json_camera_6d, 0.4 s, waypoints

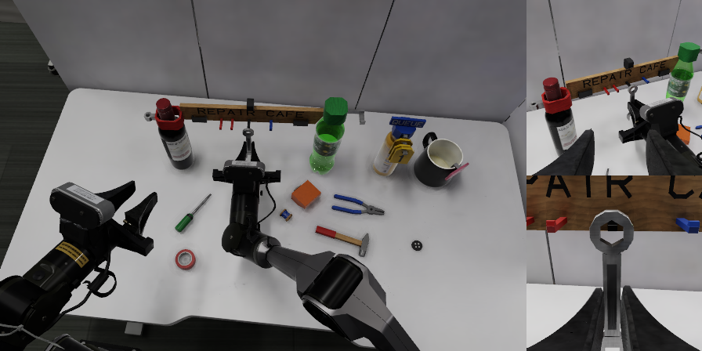R -32 -60 932, 3 -87 50, 100 3 -2, 10. L -193 31 653, 44 -58 68, 88 41 -22, 36. Camera 938, 0 -46 -89
{"right": {"position": [-0.032, -0.060, 0.932], "rotation": [-0.003, -0.500, -0.866, 0.999, 0.027, -0.018], "gripper": 0.010}, "left": {"position": [-0.193, 0.031, 0.653], "rotation": [0.148, -0.699, -0.699, 0.884, 0.411, -0.223], "gripper": 0.036}}

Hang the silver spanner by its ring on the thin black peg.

{"right": {"position": [-0.034, -0.066, 0.932], "rotation": [-0.001, -0.498, -0.867, 0.999, 0.027, -0.017], "gripper": 0.000}, "left": {"position": [-0.193, 0.031, 0.653], "rotation": [0.147, -0.700, -0.699, 0.884, 0.410, -0.225], "gripper": 0.036}}
